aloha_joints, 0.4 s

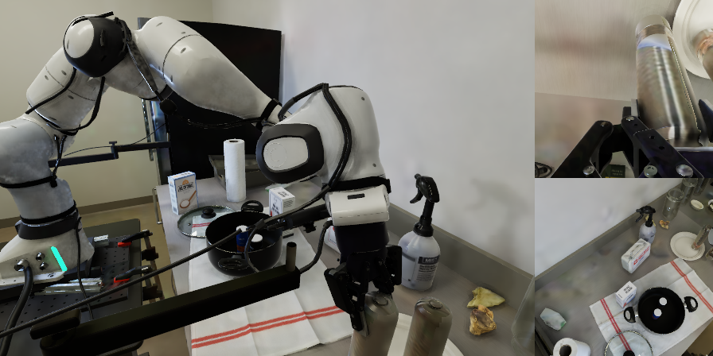R joints -20 45 -34 -83 14 139 33, 527 -589 221, 3 -35 -94, 99 11 0, 55. Camera 258 -797 564, 38 85 -36, 91 -41 0
[-0.343, 0.793, -0.590, -1.445, 0.250, 2.428, 0.573, 0.61]

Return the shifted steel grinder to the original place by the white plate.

[-0.305, 0.749, -0.589, -1.371, 0.212, 2.321, 0.571, 0.16]
